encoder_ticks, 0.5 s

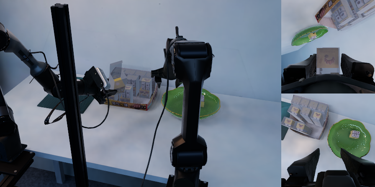R joints 17 95 -68 2 38 -2, 388 -161 159, 41 17 -90, 33 -94 -3, 61. L joints -49 87 -24 -18 -43 34, 285 37 174, 76 -56 -33, 65 64 41, 47. Camera -732 -358 803, 82 23 -52, 26 -96 0
2246,3127,1273,2068,2484,2028,61,1493,3039,1777,1842,1558,2439,47

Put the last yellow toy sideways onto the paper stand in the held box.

2154,3280,1122,2062,2547,2019,62,1518,3106,1799,1990,1497,2076,37
